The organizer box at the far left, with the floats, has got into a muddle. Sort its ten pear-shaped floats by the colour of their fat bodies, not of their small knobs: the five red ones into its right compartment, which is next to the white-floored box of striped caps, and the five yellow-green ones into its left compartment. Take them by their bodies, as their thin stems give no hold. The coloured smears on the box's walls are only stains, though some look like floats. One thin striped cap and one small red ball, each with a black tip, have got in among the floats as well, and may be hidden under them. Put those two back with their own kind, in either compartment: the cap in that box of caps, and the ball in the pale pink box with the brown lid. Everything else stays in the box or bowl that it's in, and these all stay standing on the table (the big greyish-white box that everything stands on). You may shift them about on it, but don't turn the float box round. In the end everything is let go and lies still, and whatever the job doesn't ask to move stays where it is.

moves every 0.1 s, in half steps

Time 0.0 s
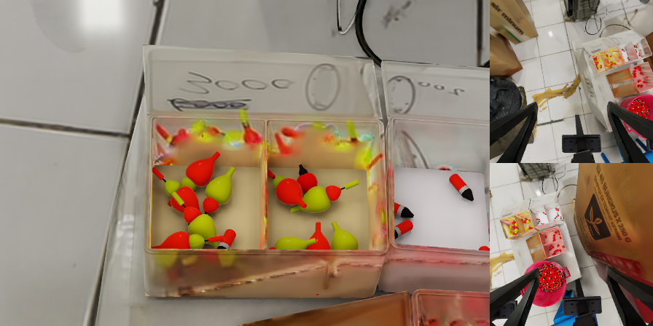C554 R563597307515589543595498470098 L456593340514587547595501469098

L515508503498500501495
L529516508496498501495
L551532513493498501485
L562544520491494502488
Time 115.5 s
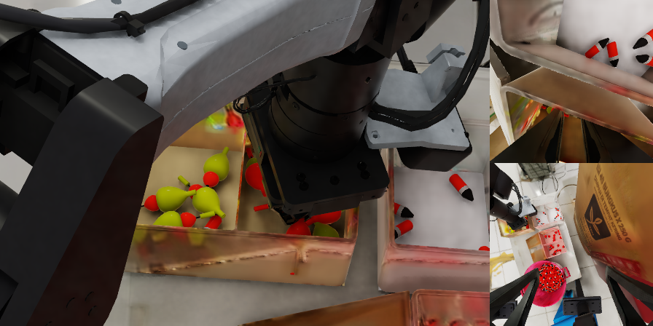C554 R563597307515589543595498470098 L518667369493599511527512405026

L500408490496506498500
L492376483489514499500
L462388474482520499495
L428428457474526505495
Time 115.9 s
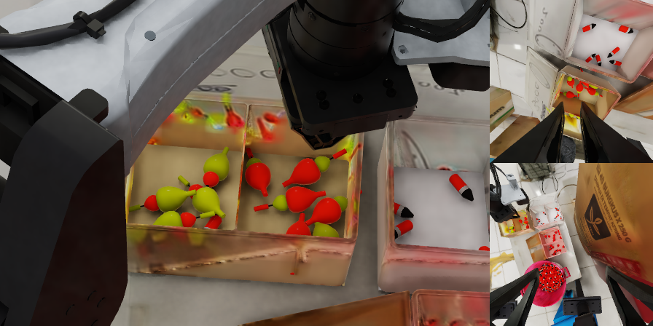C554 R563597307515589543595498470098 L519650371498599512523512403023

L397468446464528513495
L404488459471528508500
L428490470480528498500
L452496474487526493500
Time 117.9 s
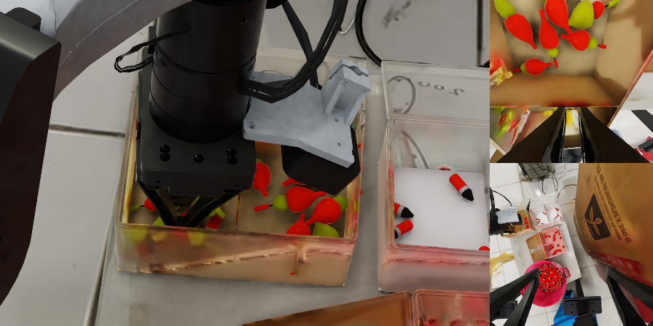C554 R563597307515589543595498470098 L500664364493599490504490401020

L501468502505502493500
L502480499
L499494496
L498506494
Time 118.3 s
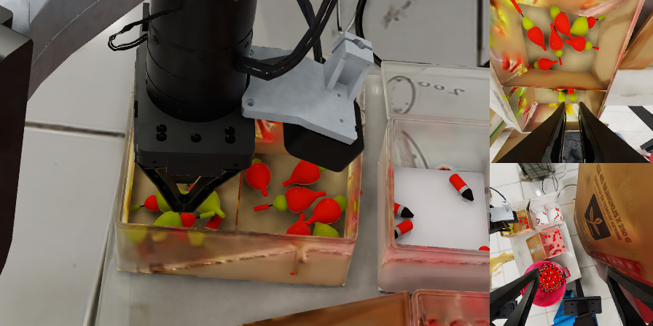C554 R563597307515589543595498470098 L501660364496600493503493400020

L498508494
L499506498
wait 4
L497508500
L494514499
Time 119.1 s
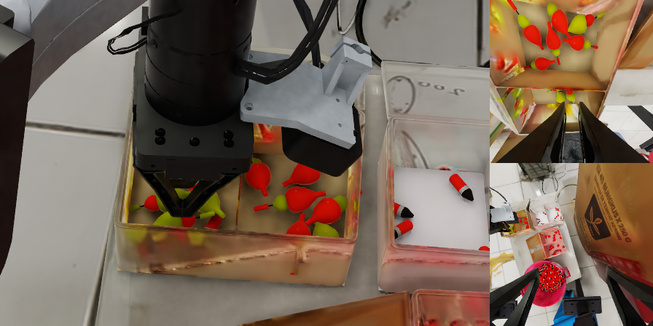C554 R563597307515589543595498470098 L500660364495600492503492400020

L493520498
L494516499
L497514502
L499514506
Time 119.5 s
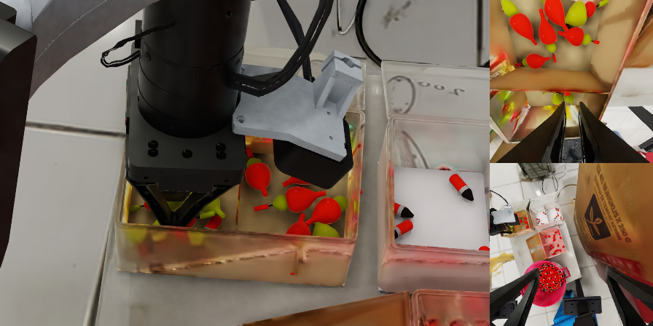C554 R563597307515589543595498470098 L499663363494599490504490401020

L501512504
L502504506
L503500508
L502498506
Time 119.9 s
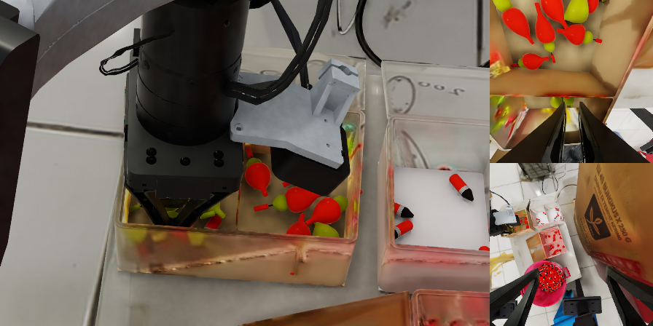C554 R563597307515589543595498470098 L499664363494599490504490401020

L502500506
L501500504
hold
hold
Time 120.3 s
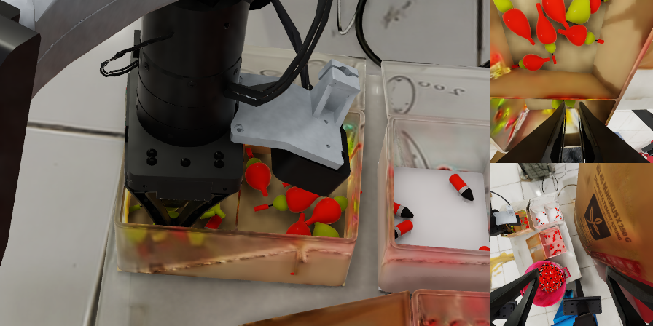C554 R563597307515589543595498470098 L499665363495599491504491400020

L501496502
L501494502
L501494502
L500494500
L500494500
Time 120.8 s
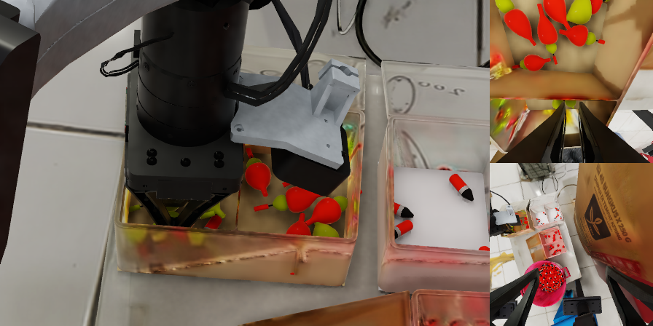C554 R563597307515589543595498470098 L499665363495599491503491400020

L500504500
L500512500
L499520498
L500522500
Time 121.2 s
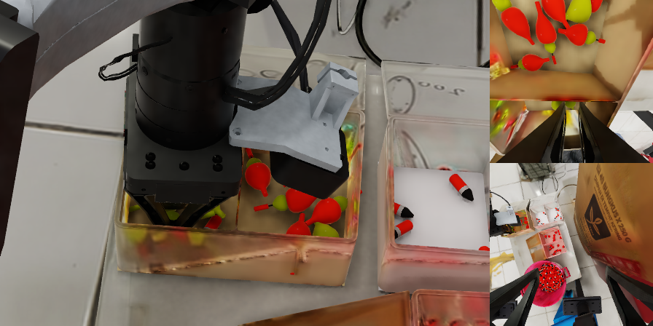C554 R563597307515589543595498470098 L499666363495600491503492400020

L500524500
L501520502
L500520500
L501516502
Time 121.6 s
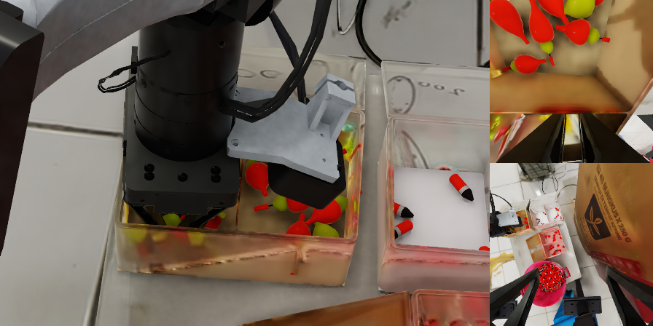C554 R563597307515589543595498470098 L499668363495600492503492400020

L501514502
L500512500
L500510500498500501495
L500510500498500501495
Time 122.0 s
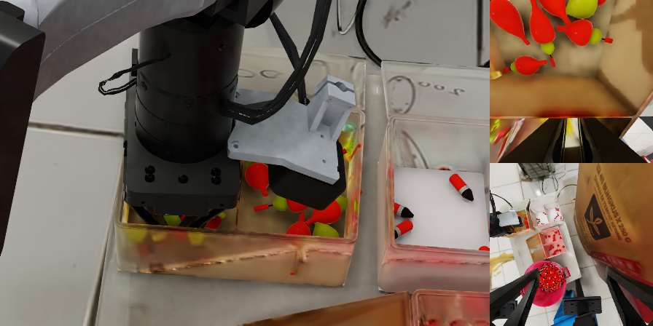C554 R563597307515589543595498470098 L499668363496600492503492400018

L500508500498500501493
L500508500498500501493
L500508500498500501495
L500508500498500501495
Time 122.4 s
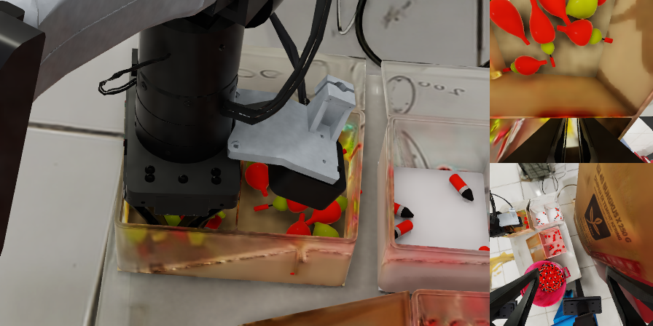C554 R563597307515589543595498470098 L499668363496600492503492400016

L500508500498500501506
L500508500
L500508500
L500508500
L500508500
L500508500
L500508500
L500508500
L500506500
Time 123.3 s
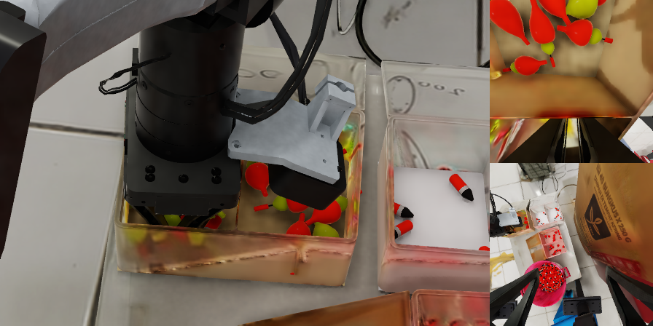C554 R563597307515589543595498470098 L499668363495600492503492400016

L500506500
L500506500
L500506500
L500506500
L500494500
L501482502
L501460502
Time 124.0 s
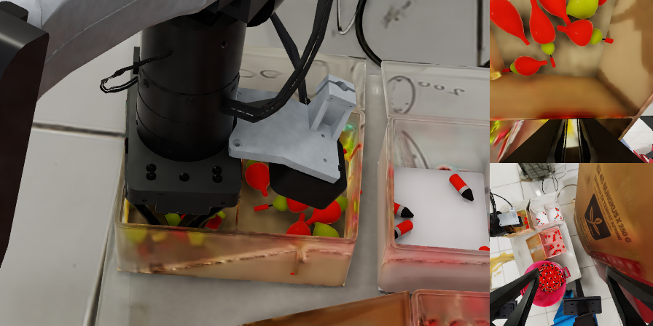C554 R563597307515589543595498470098 L499668363495600491503491400016

L502440503
L500414500
L496400495
L493412488
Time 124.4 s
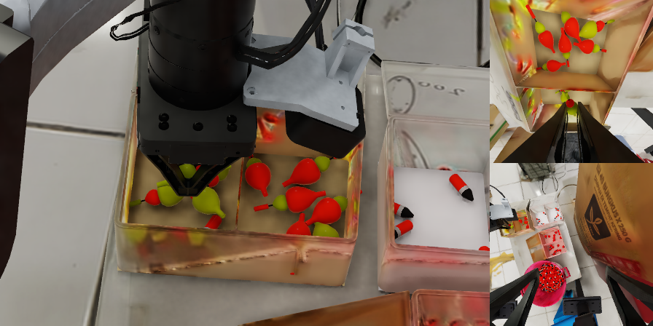C554 R563597307515589543595498470098 L501658367497600495503496400016

L487432480492500503500
L485460474489500506500
L485476474489500506500
L488482479494500505500
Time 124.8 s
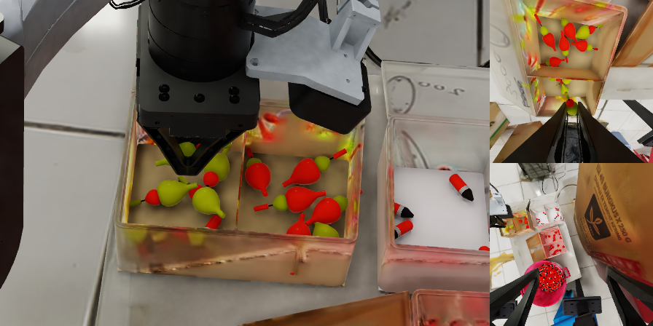C554 R563597307515589543595498470098 L501654366496600493503493400016

L489480483
L492478486
L490478487
L494478489
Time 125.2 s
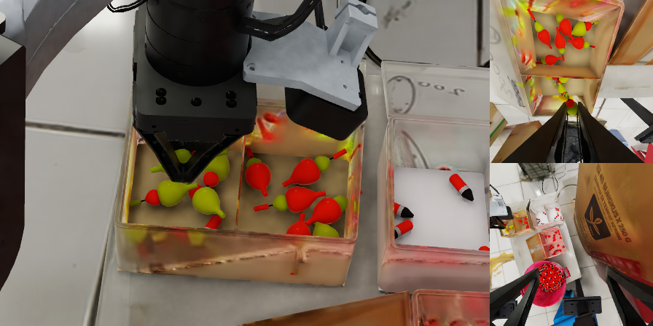C554 R563597307515589543595498470098 L500654365495599491503491400016

L495480494
L498480497
L498482501
L500482503
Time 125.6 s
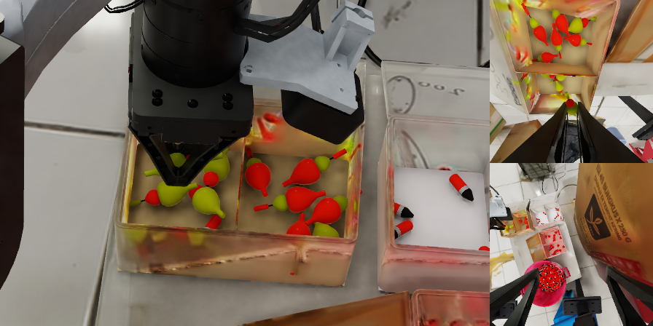C554 R563597307515589543595498470098 L500653364494599490504490401016

L501484502
L501490502
hold
hold
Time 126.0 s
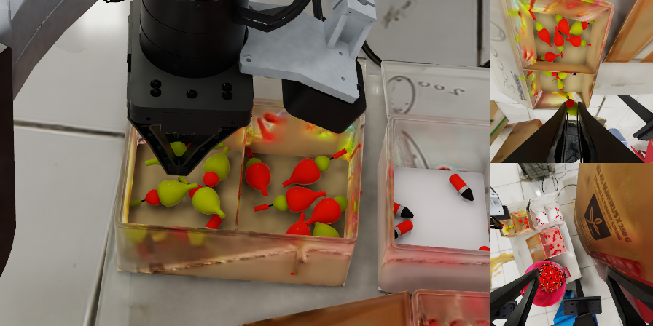C554 R563597307515589543595498470098 L500651365495600492503492400016

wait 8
L501504512506490498500
L502504522512480496500
L503510533519466492500
L505510542527458489500
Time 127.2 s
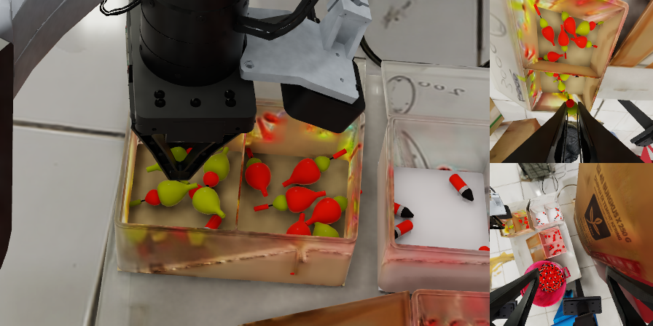C554 R563597307515589543595498470098 L500653365496600494512495401016

L507510548532452485500
L510512551536450484500
L513518549536450482500
L513522546535452480500
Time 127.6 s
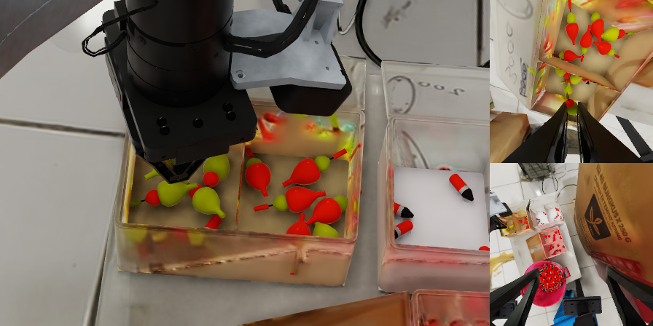C554 R563597307515589543595498470098 L499658368500600505533505406016

L515522544528464483500
L517518545523478487500
L515516542518486491500
L511516530512492493500
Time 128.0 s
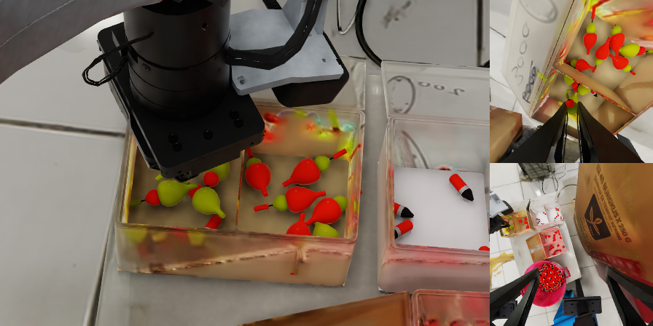C554 R563597307515589543595498470098 L500661371503599513543510410016

L506520521509494495500
L504524518506496498500
L502528516506496498500
L502524516
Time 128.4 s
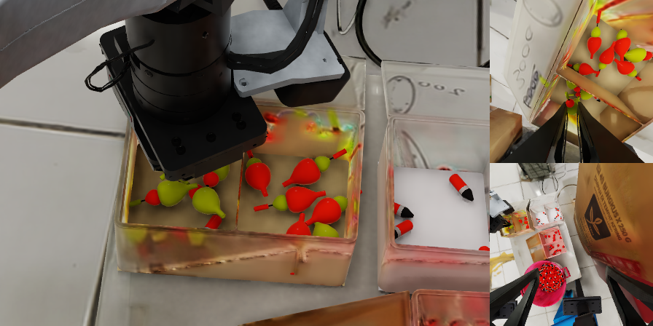C554 R563597307515589543595498470098 L501662372504599515544512411016

L501526514
L501526514
L501526512502498499514
L500526510500498500510
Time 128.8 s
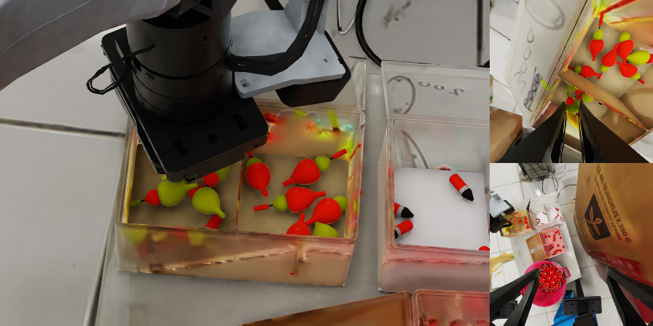C554 R563597307515589543595498470098 L501662373505599516544513411023

L499526508500498500506
L499526508
L499526508
L498526507
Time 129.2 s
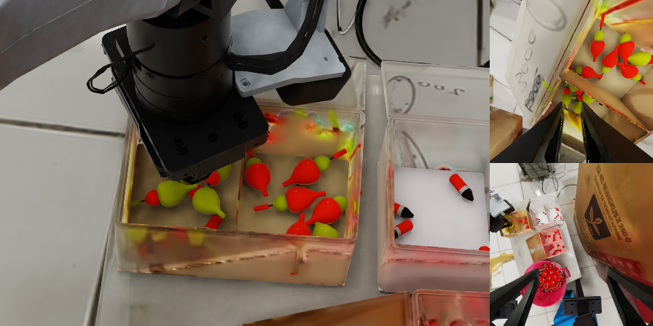C554 R563597307515589543595498470098 L501663373505598517545513411027

L498526504
L498520501
L501510502
hold
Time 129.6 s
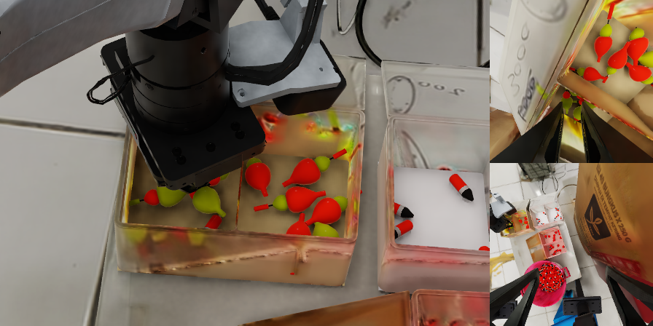C554 R563597307515589543595498470098 L501666374504599516545513412027

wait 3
L499490498
L500482497
L499476496493486495500
L499468493490476490500
L501462489485464484500
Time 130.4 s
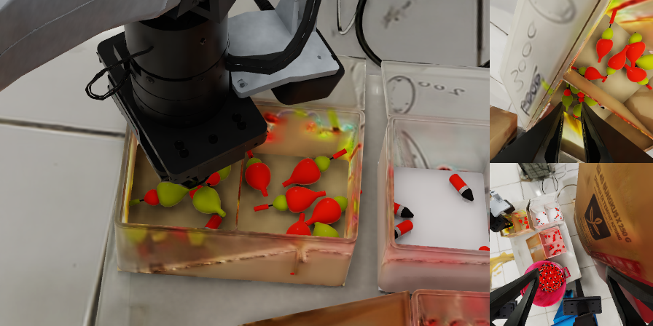C554 R563597307515589543595498470098 L501664374505599515551510415027

L502464483481458479500
L505466473477454480495
L508468468475454479495
L511470466475452479493
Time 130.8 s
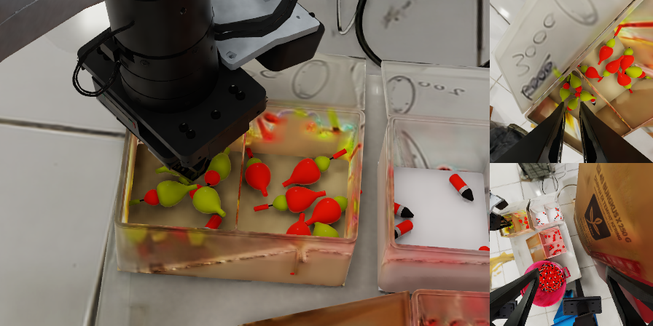C554 R563597307515589543595498470098 L500662372510599508569499428022

L512474463474452480493
L512478463475452481493
L513480464475454481495
L511482471480466485500
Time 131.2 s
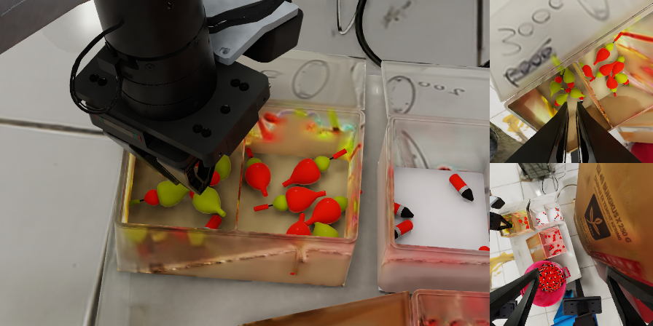C554 R563597307515589543595498470098 L502661368516599500583486446014

L509486473482470486500
L507490474481472489500
L506492475483476491500
L505494478483476491500
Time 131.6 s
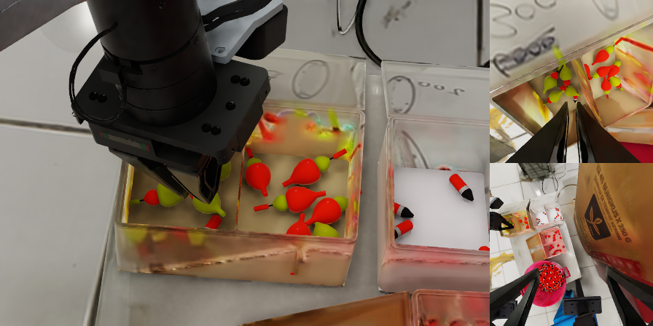C554 R563597307515589543595498470098 L503662366521598496589480459013

L504500479483476491500
L502502480482478494500
L504504482482480494500
L503502485486486496500
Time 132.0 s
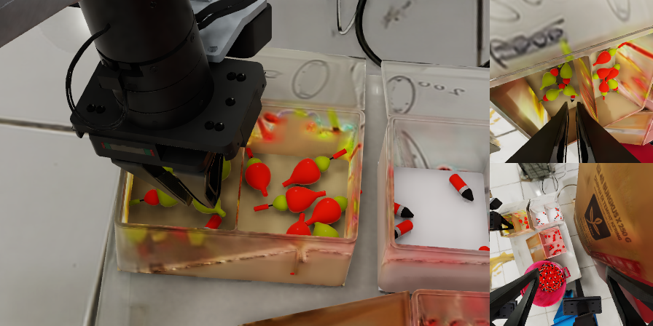C554 R563597307515589543595498470098 L503662365523597494592476469013

L502500486489492496500
L500498487492496496500
L501496489493498498500
L500496487493500498500
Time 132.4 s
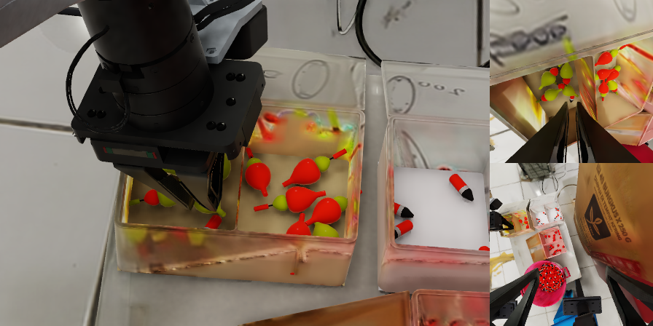C554 R563597307515589543595498470098 L503663365524597493593475472013

L500496487493500498500
L500496490
L499498493
hold
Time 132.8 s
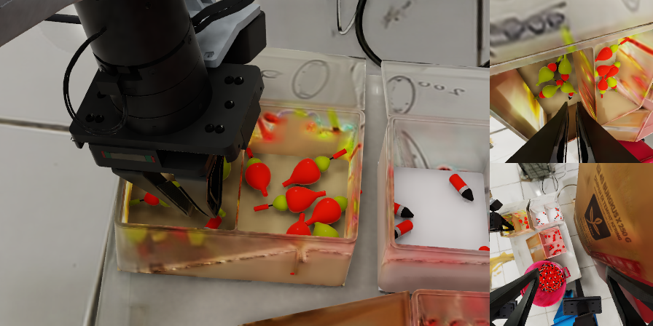C554 R563597307515589543595498470098 L503662364525596490593473473013

hold
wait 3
L502510503
L504520505
L504522505
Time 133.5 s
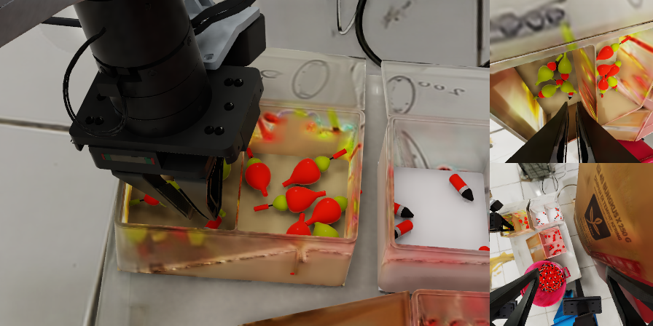C554 R563597307515589543595498470098 L503663364525596489593473474013

L505526503
L506528501
L507528499
L507524499
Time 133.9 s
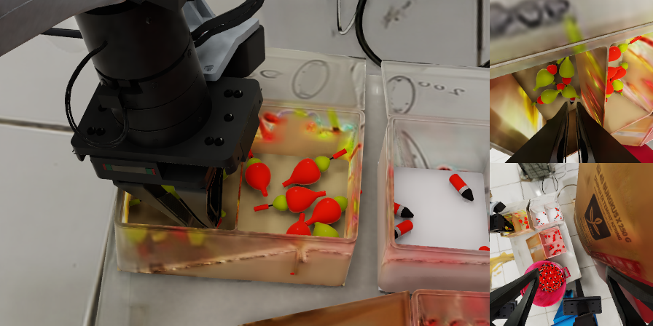C554 R563597307515589543595498470098 L503666364525596489593473474013

L507524502
L508524501
L506522501
L506520498
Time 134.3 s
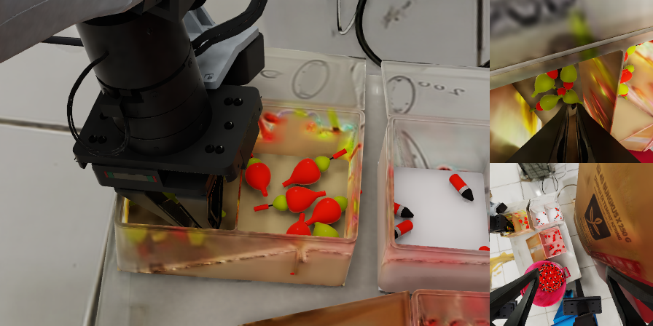C554 R563597307515589543595498470098 L504668364525596490593473474013

L507518499
L507516499
L507516499
L506514498503500500495
L506514498501500502495
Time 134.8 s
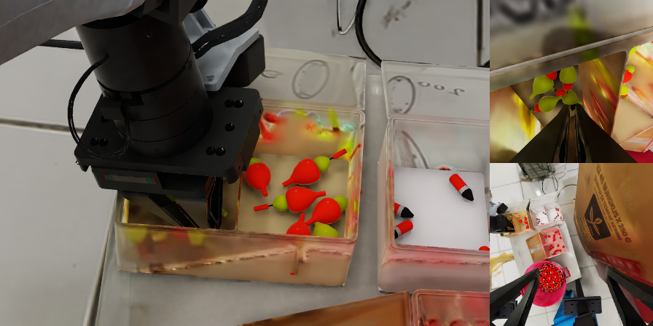C554 R563597307515589543595498470098 L504668364526596489592472474009

L503516498501500502495
L500516497502500503495
L499516498501502504495
L499516498
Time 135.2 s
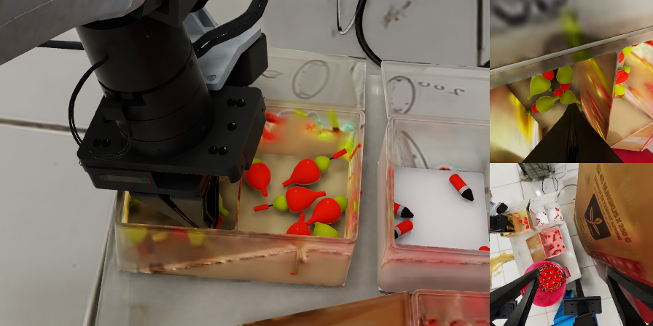C554 R563597307515589543595498470098 L505668364528596490592471474000

L498516497
L498516497
L498516497
L498516497501500504506
L498516497
L498516497
L498514497
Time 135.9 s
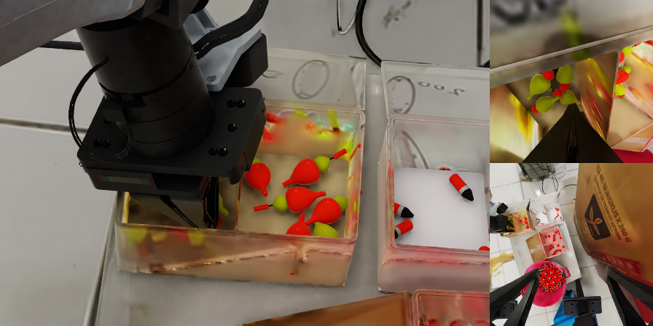C554 R563597307515589543595498470098 L505668364527596490592471474000

L498516497
L498514497
L498514497
L498514497
L498514497
L498516497
L498516497
L498514497
L498514497
L496504498
L492492499
L487472500500502503514
L482452504501502504508
L481444505500502503511
L485438507500502500505
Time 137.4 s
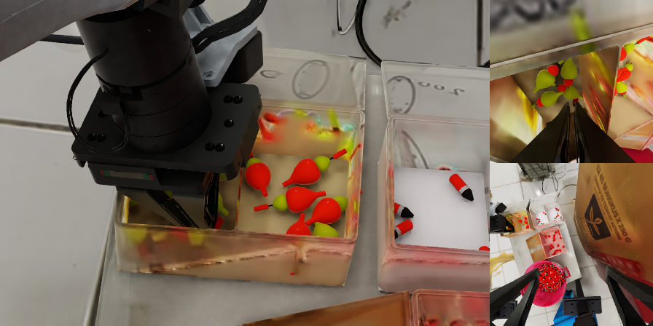C554 R563597307515589543595498470098 L503666364524596489593474475012

L491446507503502498505
L491456505
L491462505
L492462506
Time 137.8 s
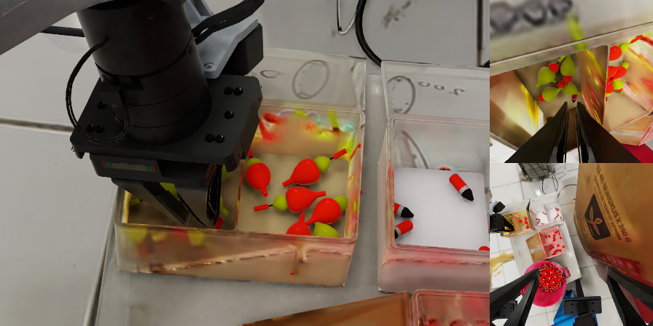C554 R563597307515589543595498470098 L503665363524596488593474475014

L495462507505502496500
L496462508505502496500
L502464509506502495500
L505470506505502496500
